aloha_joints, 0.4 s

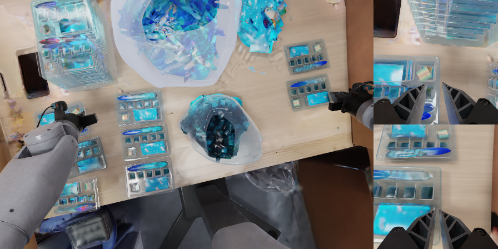R joints 10 -6 -60 -94 96 9 -6, 365 -461 41, 50 -1 -86, 0 -100 1, 4. L joints -21 -35 69 -88 -131 17 14, 462 384 84, 38 3 -93, 7 -100 -1, 21. Camera 334 126 889, 4 -8 -100, -22 -97 7
[-0.370, -0.618, 1.200, -1.539, -2.281, 0.293, 0.242, 0.26, 0.179, -0.099, -1.051, -1.632, 1.679, 0.165, -0.108, 0.05]

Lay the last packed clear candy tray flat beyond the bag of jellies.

[-0.362, -0.627, 1.196, -1.530, -2.285, 0.290, 0.236, 0.27, 0.179, -0.101, -1.053, -1.632, 1.680, 0.163, -0.108, 0.00]
